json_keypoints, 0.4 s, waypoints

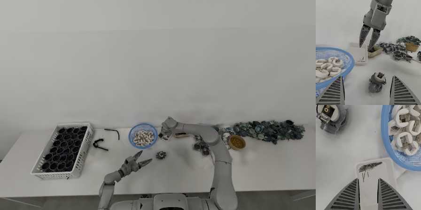R 627 -30 129, 30 0 -95, 67 71 21, 41. L 419 149 150, 65 -68 -34, -68 -72 13, 105. Camera -79 40 1299, 68 0 -73, -2 -100 -2
{"right": {"points": [591.2, -29.6, 243.2, 606.4, -51.5, 122.3, 647.4, -8.0, 135.0]}, "left": {"points": [340.8, 229.8, 190.4, 376.7, 103.3, 158.3, 461.8, 193.8, 141.7]}}

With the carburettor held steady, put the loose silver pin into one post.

{"right": {"points": [611.6, -11.2, 193.3, 630.9, -57.9, 81.7, 666.4, -23.3, 84.3]}, "left": {"points": [391.8, 211.8, 159.2, 390.9, 85.6, 116.1, 493.7, 140.6, 110.6]}}
